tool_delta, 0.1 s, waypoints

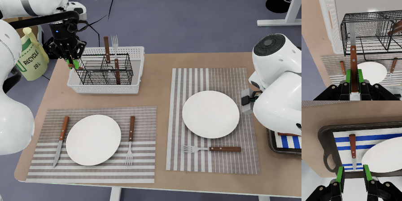R 349 755 427, 40 91 -4, 11 0 99, 41. L -359 685 661, -2 96 -28, 99 -1 -11, 16. Camera 867, -9 82 57, 99 12 0

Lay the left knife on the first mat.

R500500501501500500499 L427500438500500499484
